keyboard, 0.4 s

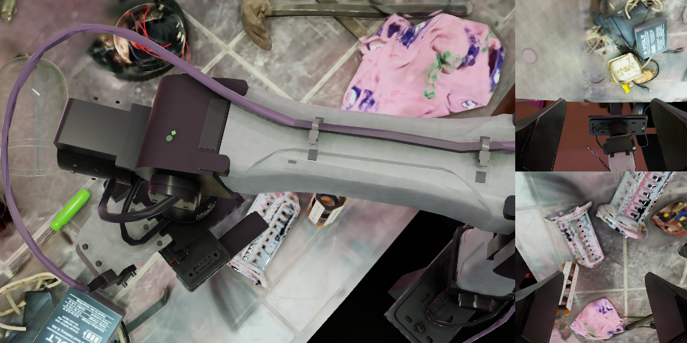R -53 617 129, -14 98 -13, -66 1 75, 87. L -277 454 -105, -31 90 32, 72 0 70, 87. Camera 764, 0 96 26, 100 0 0

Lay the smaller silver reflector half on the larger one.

R> d35 f24 s1 q7
